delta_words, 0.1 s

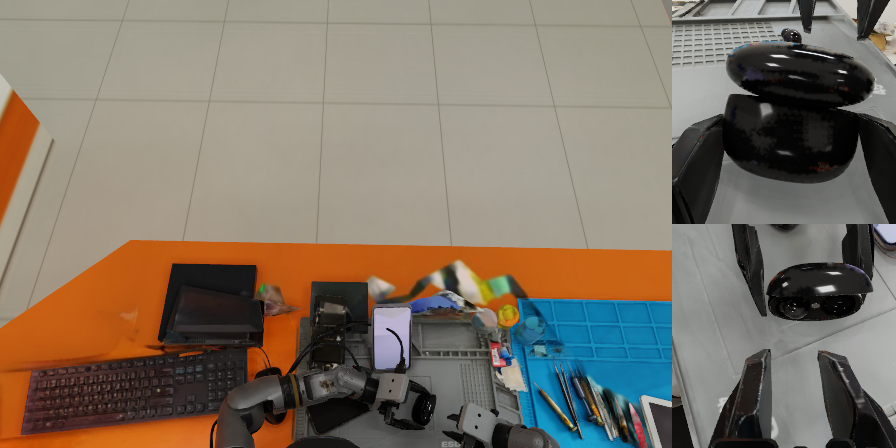R 207 1005 109, -65 72 26, 40 2 92, 23. L 161 1036 142, 91 31 -26, -25 -9 -96, 61. Camera 1066, -1 88 47, 100 1 0

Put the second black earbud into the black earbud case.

R right 19 down 6 near 5 tipaway 1 cw 8 tipleft 2 close 1 L right 0 tipaway 0 close 11
